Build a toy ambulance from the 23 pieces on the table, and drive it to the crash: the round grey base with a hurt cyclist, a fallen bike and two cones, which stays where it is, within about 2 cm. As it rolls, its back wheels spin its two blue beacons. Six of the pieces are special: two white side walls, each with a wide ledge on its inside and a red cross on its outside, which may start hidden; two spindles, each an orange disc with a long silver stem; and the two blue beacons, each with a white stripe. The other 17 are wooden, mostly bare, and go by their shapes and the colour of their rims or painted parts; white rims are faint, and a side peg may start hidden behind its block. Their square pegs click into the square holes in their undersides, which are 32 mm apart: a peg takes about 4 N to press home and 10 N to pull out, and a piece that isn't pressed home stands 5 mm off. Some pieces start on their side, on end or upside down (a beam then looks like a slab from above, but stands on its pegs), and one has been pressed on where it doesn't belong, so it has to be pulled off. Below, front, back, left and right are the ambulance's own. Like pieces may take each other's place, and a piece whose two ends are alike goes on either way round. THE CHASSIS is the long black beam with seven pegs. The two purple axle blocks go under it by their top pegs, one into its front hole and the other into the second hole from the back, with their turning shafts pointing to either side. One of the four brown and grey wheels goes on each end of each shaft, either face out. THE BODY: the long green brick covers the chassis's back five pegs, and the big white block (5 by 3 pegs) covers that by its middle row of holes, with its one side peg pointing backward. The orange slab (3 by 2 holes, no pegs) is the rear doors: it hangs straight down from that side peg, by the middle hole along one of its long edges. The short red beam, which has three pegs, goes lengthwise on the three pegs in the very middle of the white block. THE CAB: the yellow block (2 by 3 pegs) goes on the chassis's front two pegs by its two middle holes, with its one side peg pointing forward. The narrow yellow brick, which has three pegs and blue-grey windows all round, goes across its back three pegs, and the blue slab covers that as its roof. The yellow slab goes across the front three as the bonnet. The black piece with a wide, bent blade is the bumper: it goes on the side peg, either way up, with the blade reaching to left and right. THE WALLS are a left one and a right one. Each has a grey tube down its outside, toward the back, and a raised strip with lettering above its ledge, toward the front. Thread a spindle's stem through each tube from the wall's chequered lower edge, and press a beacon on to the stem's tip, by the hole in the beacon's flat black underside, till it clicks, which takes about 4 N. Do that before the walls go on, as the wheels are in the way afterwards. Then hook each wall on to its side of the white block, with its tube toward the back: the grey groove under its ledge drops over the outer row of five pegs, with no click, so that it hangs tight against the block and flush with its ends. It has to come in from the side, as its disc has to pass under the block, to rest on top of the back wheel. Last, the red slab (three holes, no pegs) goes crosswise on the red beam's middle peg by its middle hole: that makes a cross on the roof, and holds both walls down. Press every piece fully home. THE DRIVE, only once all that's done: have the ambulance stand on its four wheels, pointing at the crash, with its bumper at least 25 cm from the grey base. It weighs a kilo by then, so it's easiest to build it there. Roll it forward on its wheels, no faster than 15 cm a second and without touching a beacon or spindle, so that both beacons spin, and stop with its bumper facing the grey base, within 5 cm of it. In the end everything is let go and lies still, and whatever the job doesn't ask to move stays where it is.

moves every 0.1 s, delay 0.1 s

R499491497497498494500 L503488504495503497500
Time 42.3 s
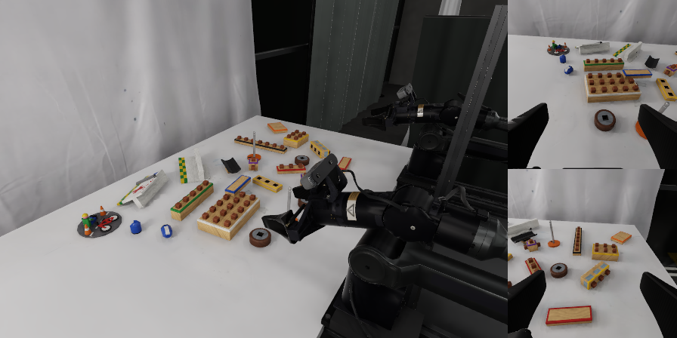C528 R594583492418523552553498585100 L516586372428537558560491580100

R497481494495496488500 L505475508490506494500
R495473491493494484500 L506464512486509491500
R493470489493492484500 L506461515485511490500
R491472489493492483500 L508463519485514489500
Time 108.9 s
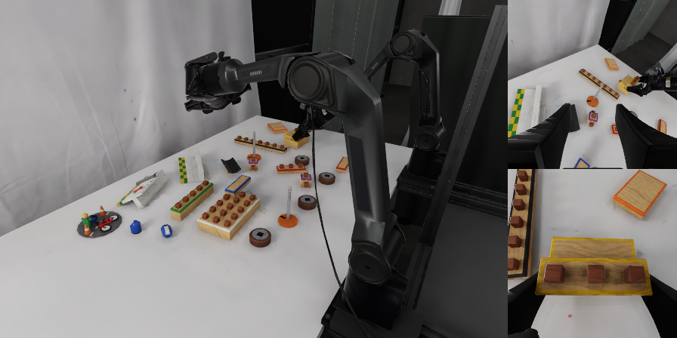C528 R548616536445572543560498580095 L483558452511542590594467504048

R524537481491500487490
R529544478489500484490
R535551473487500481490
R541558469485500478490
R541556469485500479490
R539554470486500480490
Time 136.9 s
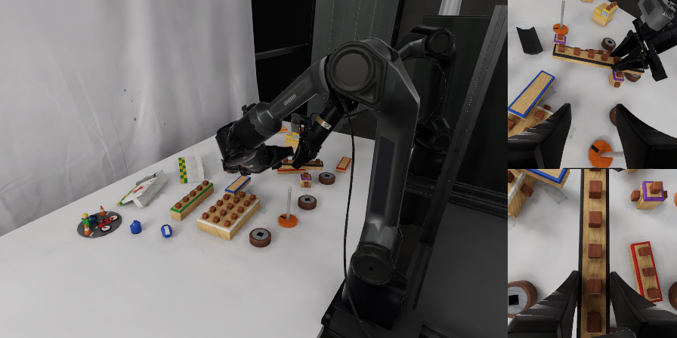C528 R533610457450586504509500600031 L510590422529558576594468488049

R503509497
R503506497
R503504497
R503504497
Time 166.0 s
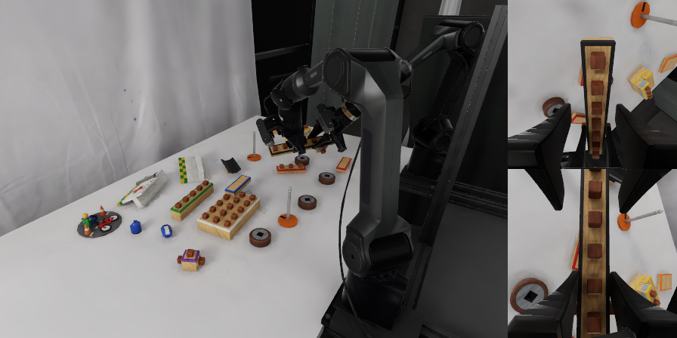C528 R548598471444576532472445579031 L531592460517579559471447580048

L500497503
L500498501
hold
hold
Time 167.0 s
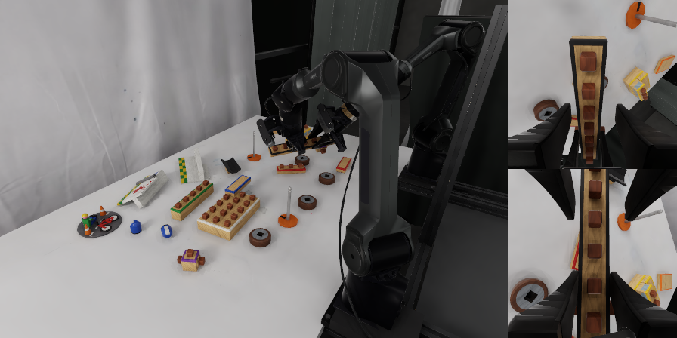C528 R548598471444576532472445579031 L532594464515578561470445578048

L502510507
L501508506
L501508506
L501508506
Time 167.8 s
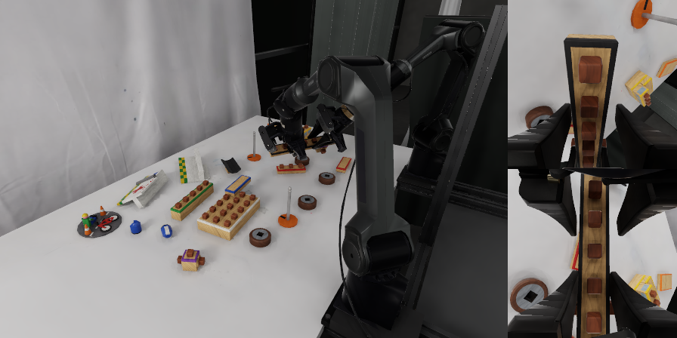C528 R548598471444576532472445579031 L532599467515578561468446578048

hold
hold
hold
hold
hold
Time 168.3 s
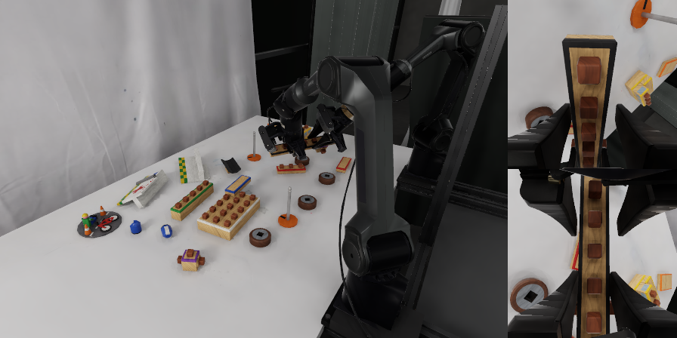C528 R548598471444576532472445579031 L532599468515578561469445578048

hold
hold
L497491492500499500500
L493480485
L493473478
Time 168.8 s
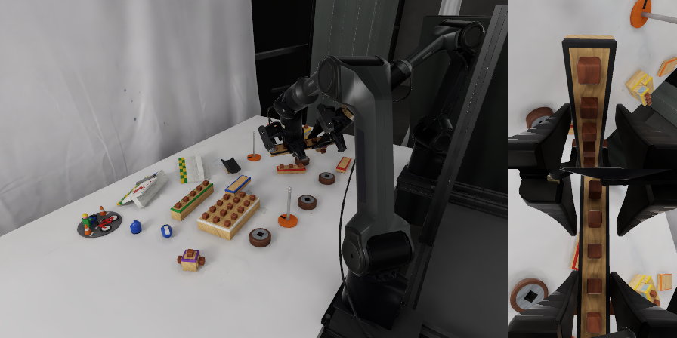C528 R548598471444576532472445579031 L532598467515578561470445578048

L494469473
L495479478
L497489486
L498497491
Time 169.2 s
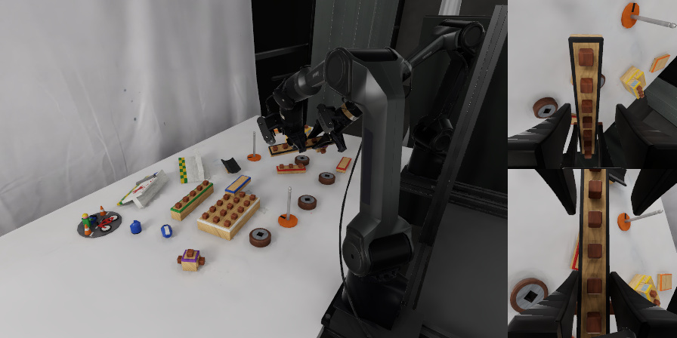C528 R548598471444576532472445579031 L531590462515577562470443577048

L499499493
L498498493
L498497494
L498498495
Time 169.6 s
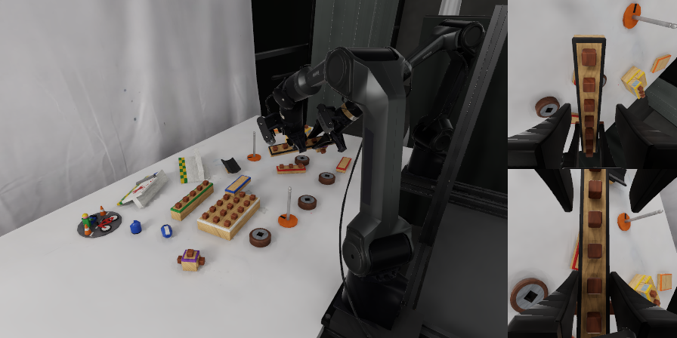C528 R548598471444576532472445579031 L531590461515577561470444577048

L499499497
hold
hold
hold
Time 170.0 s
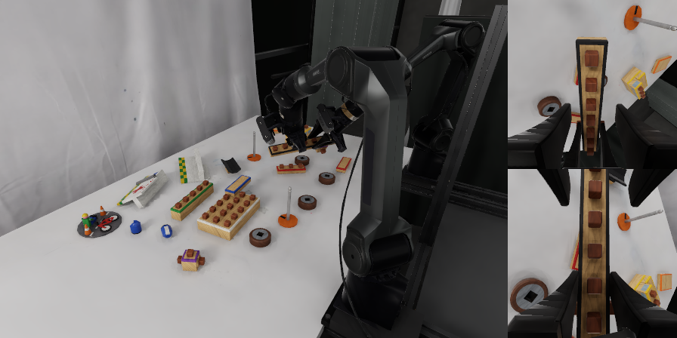C528 R548598471444576532472445579031 L531590460515578561469445578048

hold
L498495492498498499500
L497489484497496499500
R496496492497496499490 L495485477496495499500
R492493485495493499490 L495485476495495499500
R490491481494490499490 L496488479495495498500
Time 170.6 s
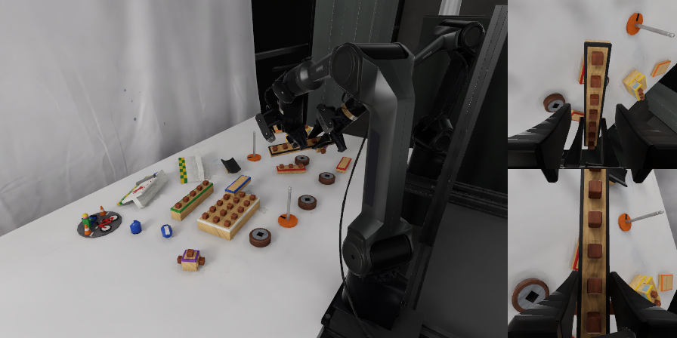C528 R547597468444577529469448580031 L529585454513580559465448578048

R492492486495492500490 L498493485496496499500
R495494494498495501490 L500502495
R497496500 L501507502
R498496502 L502510506
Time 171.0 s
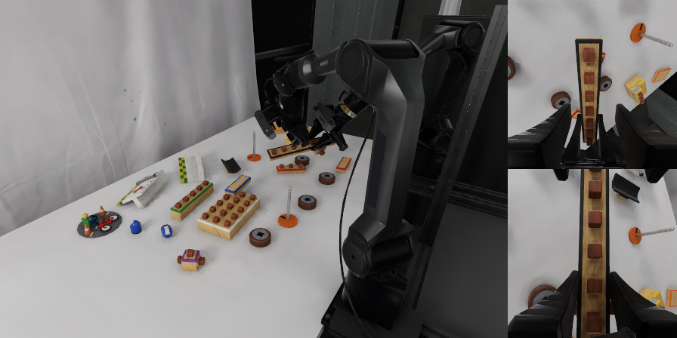C528 R545597464443579522464452580031 L529583450511582557462451578048

R498496502 L502511508
R499496502 L502513509
R499496502 L503513509
R499497502 L504513510
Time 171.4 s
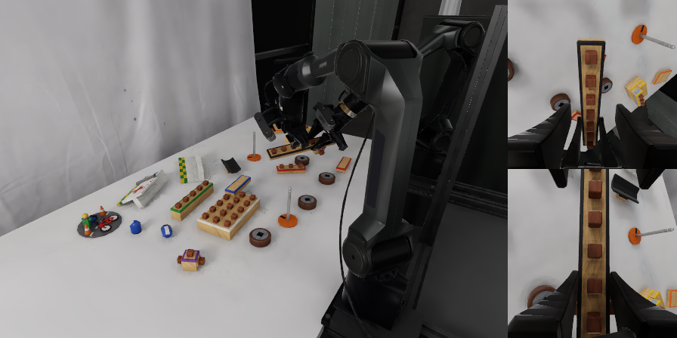C528 R545596465442579522464452580031 L528585451511582556462451578048

R499498501 L503511509
L503508507
L503506506
L503505505
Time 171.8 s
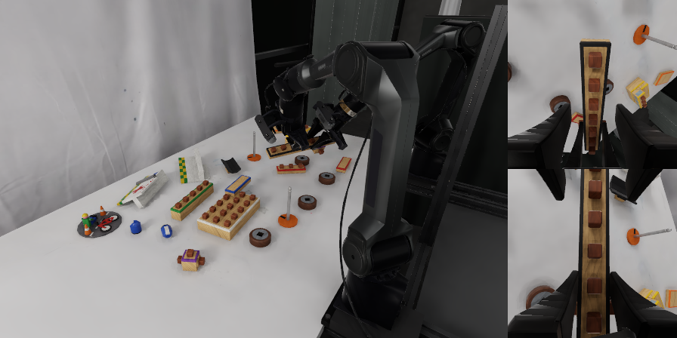C528 R545596465442578522464451580031 L529587452510582556462451578048

L503505505
L502505505
L502504504
L502503503
L501501502
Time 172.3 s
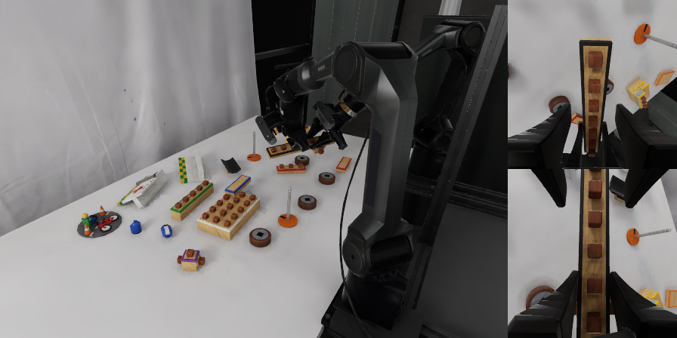C528 R545596465442578522464451580031 L529588453511582556461451578048

hold
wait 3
L500505505
L500510509
L501514512
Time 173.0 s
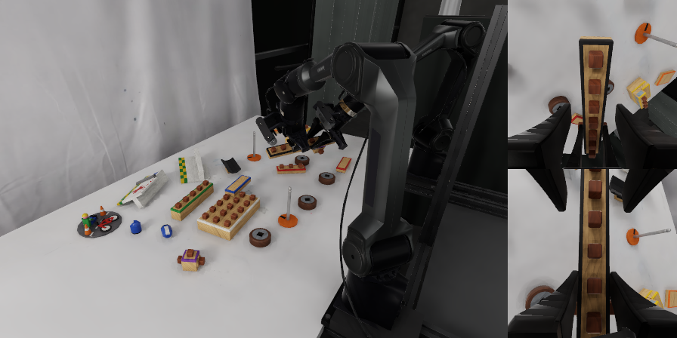C528 R545596465442578522464451580031 L530590454511582556462452579048

L501511513
L501508512
L500503509
L500501507
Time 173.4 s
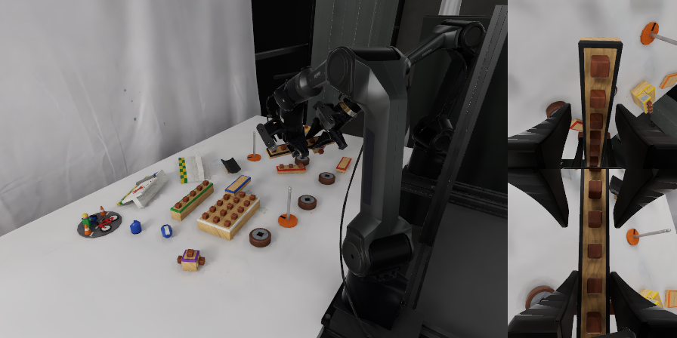C528 R545596465442578522464451580031 L530595457511583555461452579048

L500501507
L500502508
L501503508
L501504508
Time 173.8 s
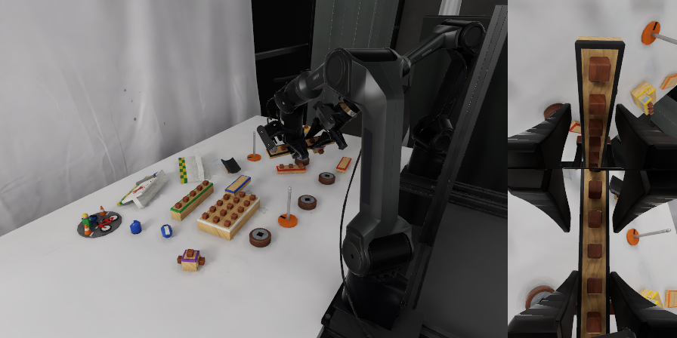C528 R545596465442578522464451580031 L530597458511583555461452579048

L500501507
L500498505
L499496504
L499496503
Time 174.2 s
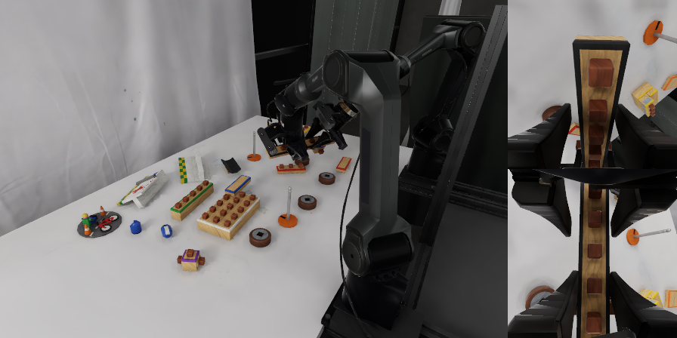C528 R545596465442578522464451580031 L530598460511582556462452579048

L499496503
L500496503
L500497502
L500498501
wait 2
L500499500500500500460
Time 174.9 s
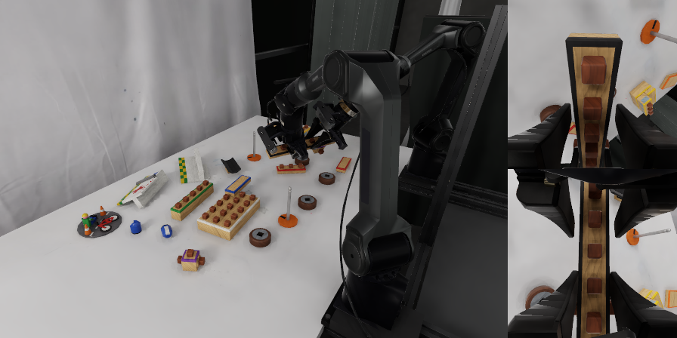C528 R545596465442578522464451580031 L530597460511582556462451579048

L500500500500500500460
L500500500500500500465
L500499500500500500469
L500500500500500500469
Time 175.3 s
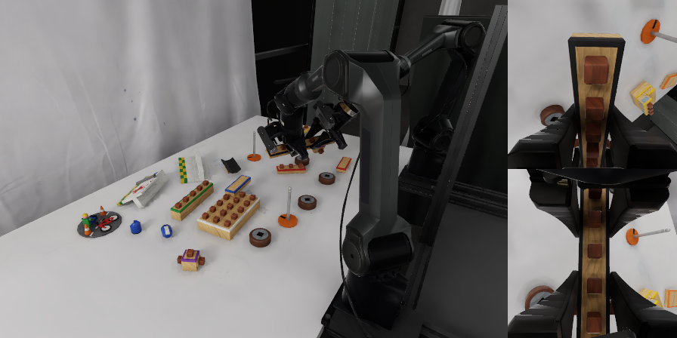C528 R545596465442578522464451580031 L531597460511582556462451579031

L500500500500500500469
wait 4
R500500499500500499519
R500500500500500500519
R500500500500500500516
R502502500
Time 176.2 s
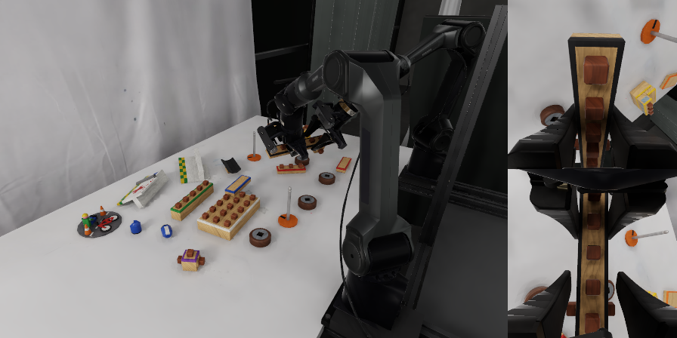C528 R544595465441578522464451579049 L531597460511582556462451579031

R502502500
R502502500
R501502501
R510492497
R518481493
R528480489495499496500
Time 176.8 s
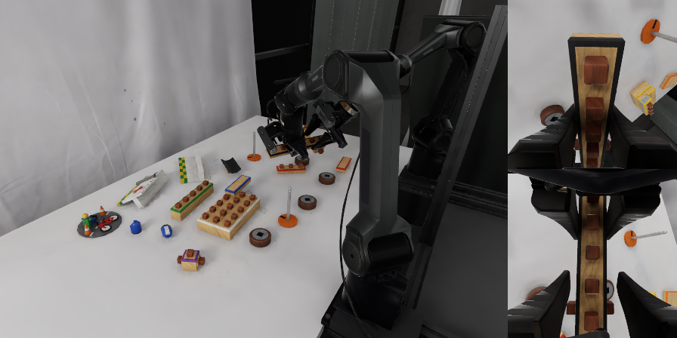C528 R546592464440577521465451579049 L531597460511582556462451579031

R534484487491498493500
R529493484485498493500
R523500482481498494500
R515501482478498497500 L488493496500505506490
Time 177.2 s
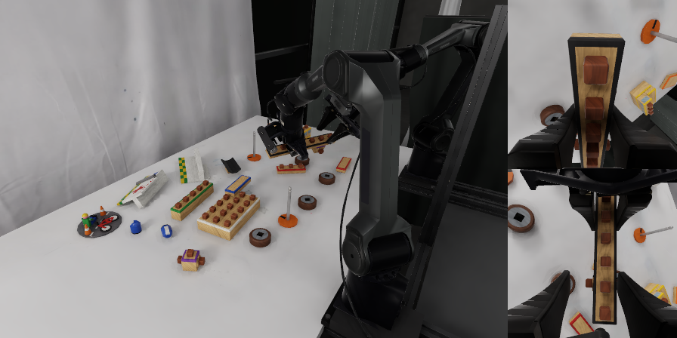C528 R554587459443581511461462584049 L531597460511582556462451579031

R512500482477497500500 L477487491500510511490
R507495481477497503500 L469486485499515515490
R503492482477498506500 L464487480498517517490
R499487485478499508500 L464488477496518517490
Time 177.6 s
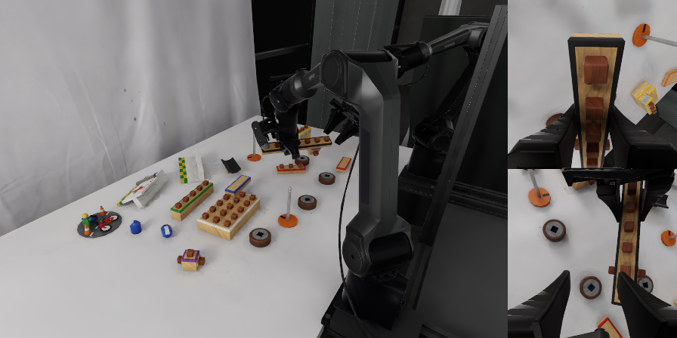C528 R558586451442581486459486590049 L523595458508583555478448583031

R497484487478500510500 L465489475495518517490
R493479492480502513500 L466491473494518517490
R490476496482504515500 L466492471494518517490
R487472504485507516500 L466493469493518516490
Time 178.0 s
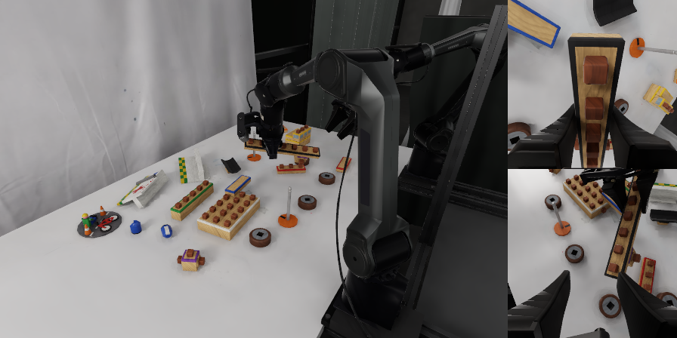C528 R556579447432567469461503592049 L512593451503587549504451587031

R486470511486509517500 L465493468493519516490
R491480510491507512500 L466494467492519515490
R495491507496504506500 L466495465491519515490
R499499503 L467496463490518514490
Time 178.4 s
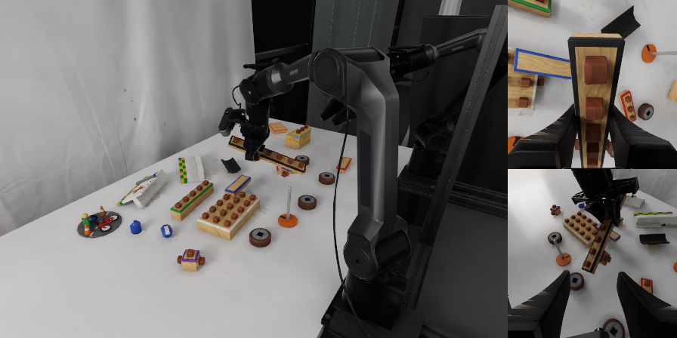C528 R552571449421552467467508594049 L501592442498591542529460587031

R500503503 L468497461490518514490
R500503503 L478496472493513509490
R500503503 L479497471492513508490
R500502502 L478499467491514509490
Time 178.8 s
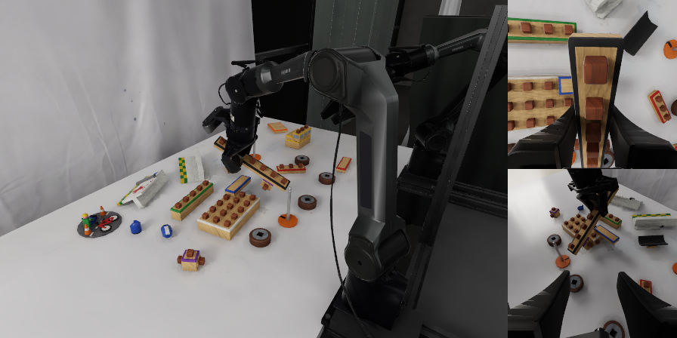C528 R552571449421552468467508594049 L493592434494593536545470584031

L482498472492512507490
L481499468491513507490
L480500463489514507490
L484499469491512506490
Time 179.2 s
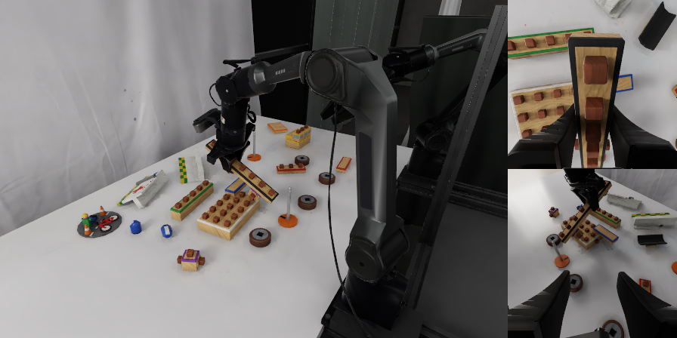C528 R552571450421552468467508594049 L486593425492595529560482578031

L482500465490513506490
L481500461489514506490
L486500466491512504490
L486502463489513504490
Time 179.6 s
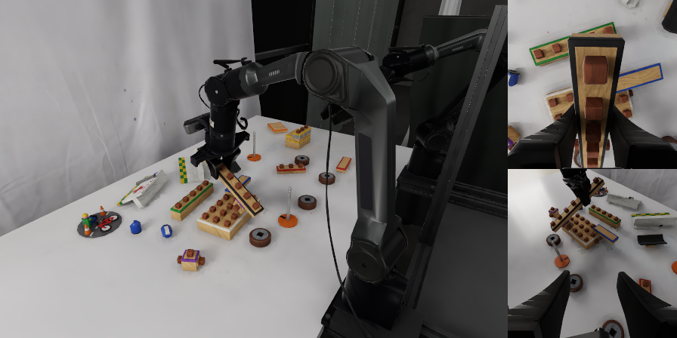C528 R552571450421552468468508594049 L480593416489597521572493570031

L486503459488514504490
L489503463489512502490
L489504459488512502490
L490505456487514501490
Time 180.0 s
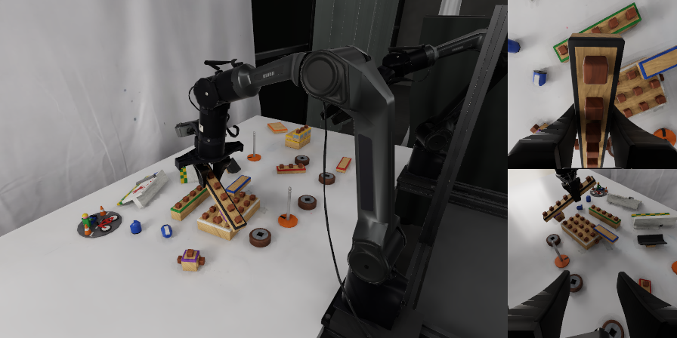C528 R552571450421552468468508594049 L475594407487598514580502560031

L492505462489512500490
L493505458488513500490
L493507455487514499490
L496506460488512498490
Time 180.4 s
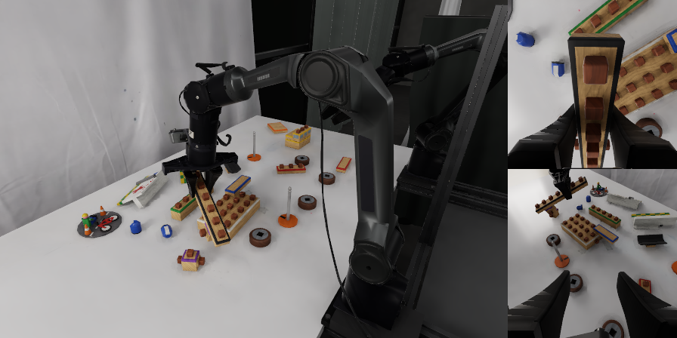C528 R552571450421552468468508594049 L471596396486599506588509547031

L496506457488513498490
L497508455487514496490
L499508460488512496490
L500508457488513495490
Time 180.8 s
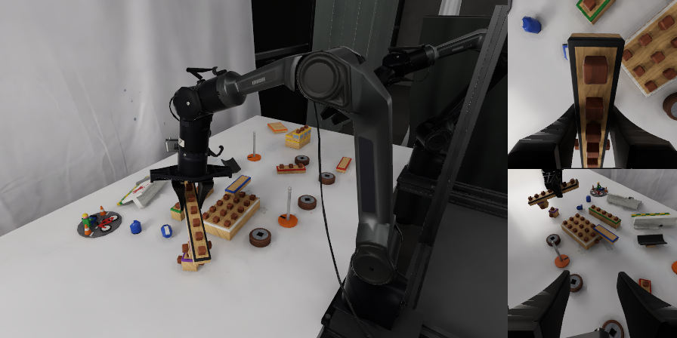C528 R552571450421552468468508594049 L468597385487599497594514532031

L501511454487514494490
L502510460488512494490
L503511458488513493490
L504513455487514492490
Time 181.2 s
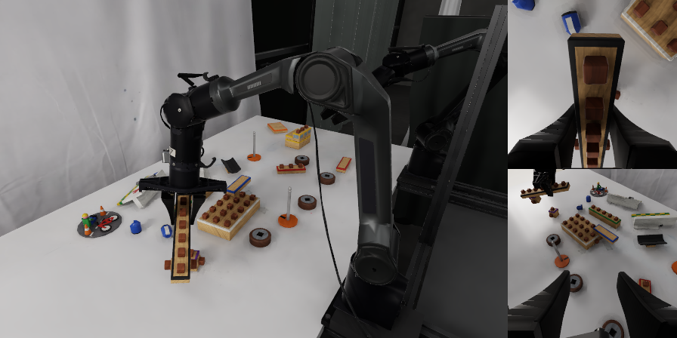C528 R552571450421552468468508594049 L466599375488599489597514518031

L505512461489511492490
L506514460489512491490
L507515463490511491490
L508516463490511491490
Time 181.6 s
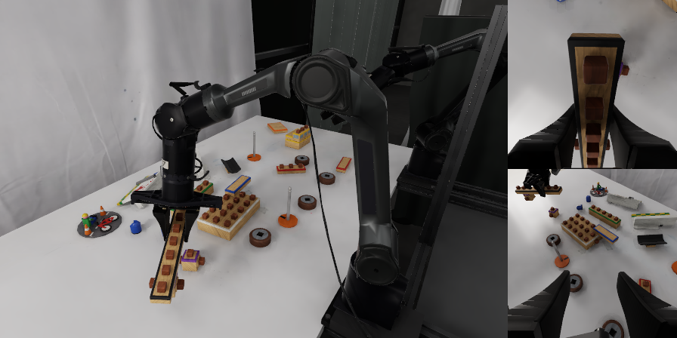C528 R552571450421552468468508594049 L466602365491598482600509503031

L507512472492508493490
L506514481495505495490
L505516488496502496490
L505518490497501496490
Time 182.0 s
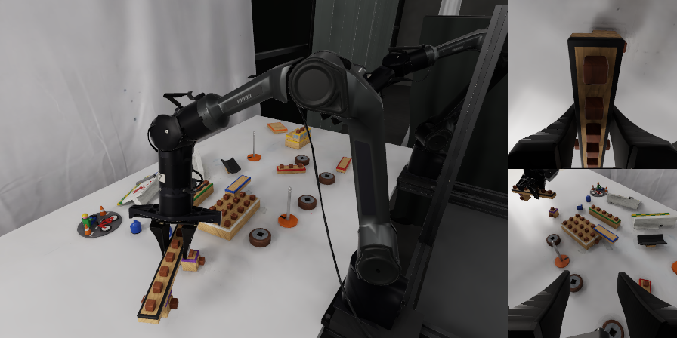C528 R552571450421552468468508594049 L467606359495597477600504496031

L504517491497501497490
L505515491498501498490
L505513490498500498490
L505513490498500497490
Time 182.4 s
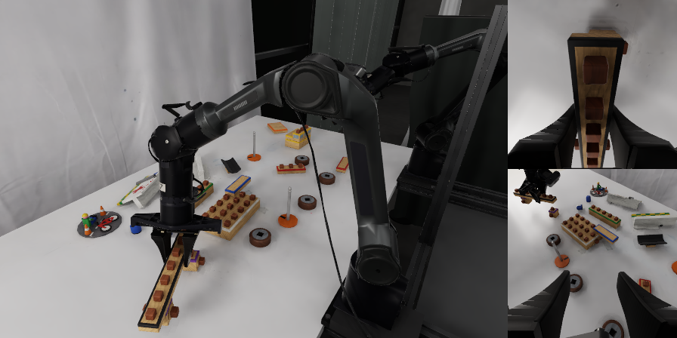C528 R552571450421552468468508594049 L467609359495597476600504494031

L504513490497500497490
L505511491497500497490
L505508492497500498490
L505505492498500498490
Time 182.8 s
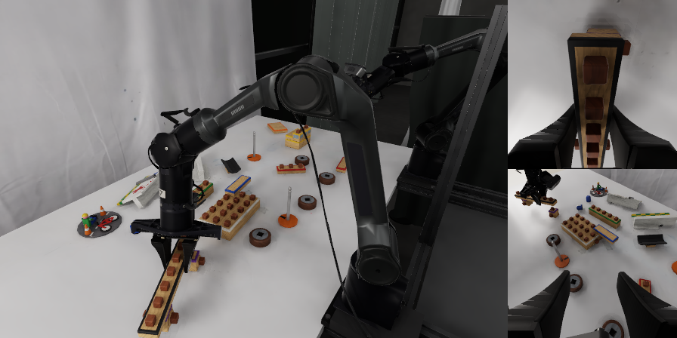C528 R552571450421552468468508594049 L467612358496597476600503494031

L505504493
L505504493498500498490
L506504493498499498490
L505503494
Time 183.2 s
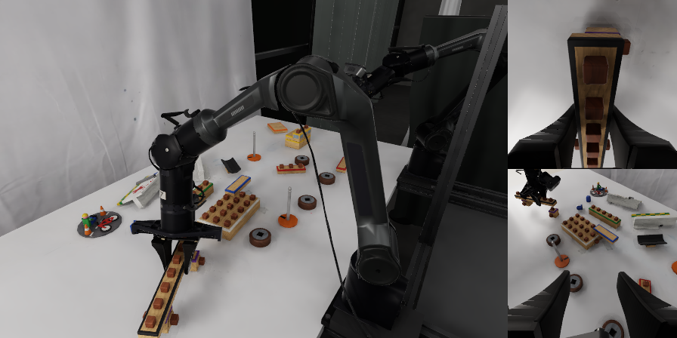C528 R552571450421552468468508594049 L467613358496597475600502493031

L503502496
L501501498
hold
hold
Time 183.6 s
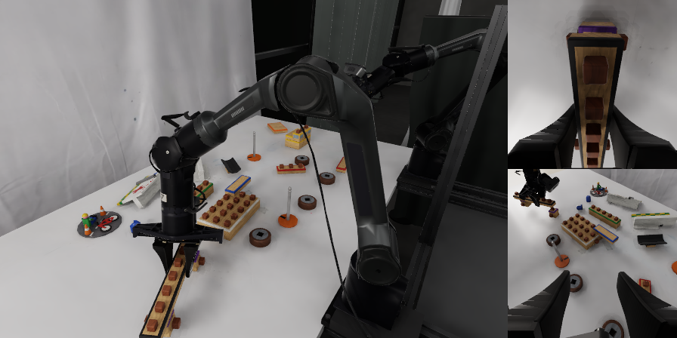C528 R552571450421552468468508594049 L468613357497597474600502494031

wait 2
L501503500
L501506501
L502507502
L501505502
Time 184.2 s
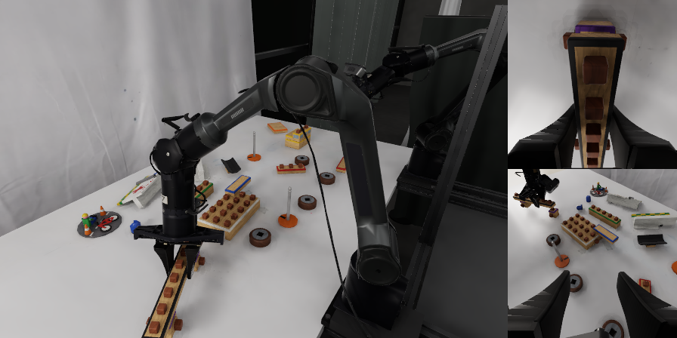C528 R552571450421552468468508594049 L468615356498597474600501495031

L500502502
L500503502
L500506502
L500508502
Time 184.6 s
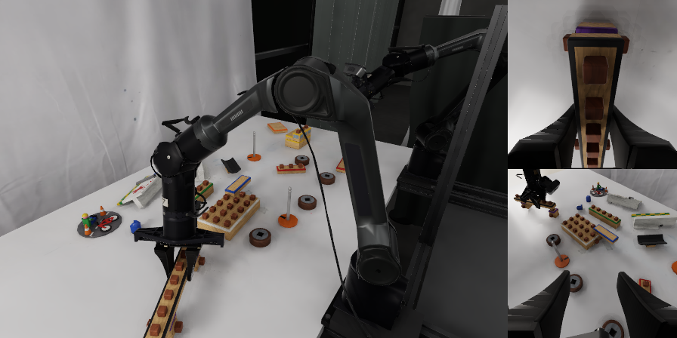C528 R552571450421552468468508594049 L468616356497597474600502495031

L500506502
L501505501
hold
hold
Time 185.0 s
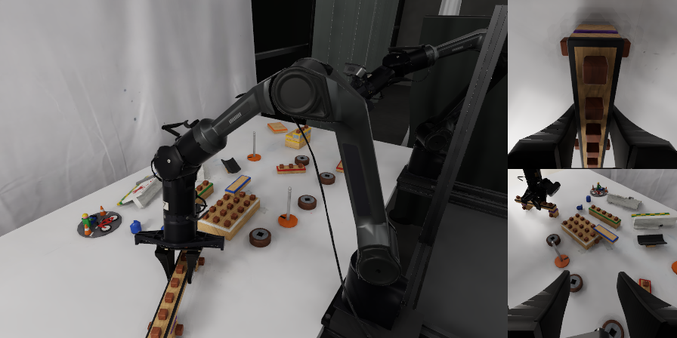C528 R552571450421552468468508594049 L468617356497597474600502495031

hold
L502504500500501498490
L503508498499500496490
L505510498499500495490
L505510498499500495490
L506509498499500495490
